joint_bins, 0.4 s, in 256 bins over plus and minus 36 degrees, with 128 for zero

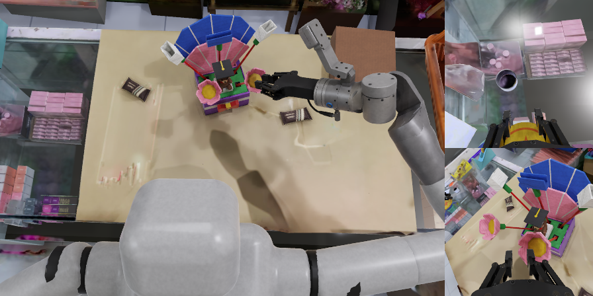R joints 88 79 -71 -118 115 52 8, 404 -121 275, 39 77 -50, 72 -59 -36, 21. L joints 57 58 -64 -89 -39 45 -46, 311 637 25, 62 -3 -79, -5 -100 0, 35. Camera 2 -45 1040, 31 1 -95, 2 -100 -1

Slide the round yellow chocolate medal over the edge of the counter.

128 128 128 128 128 128 128 76 129 125 130 127 129 125 128 122
